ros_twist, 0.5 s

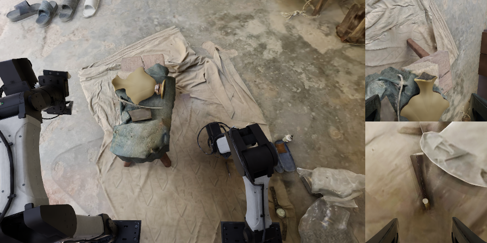R 371 -215 54, 32 -37 -87, -74 -67 1, 48. L 420 363 468, 68 4 -73, 73 -8 68, 82. Camera 56 -10 1031, 41 1 -91, 1 -100 0

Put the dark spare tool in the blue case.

right_twist: {linear: {x: 0.001, y: 0.000, z: 0.001}, angular: {x: 0.00, y: 0.00, z: 0.00}}
right_gripper: {position: 0.048}
left_twist: {linear: {x: 0.000, y: 0.000, z: 0.000}, angular: {x: 0.01, y: 0.00, z: 0.01}}
left_gripper: {position: 0.082}
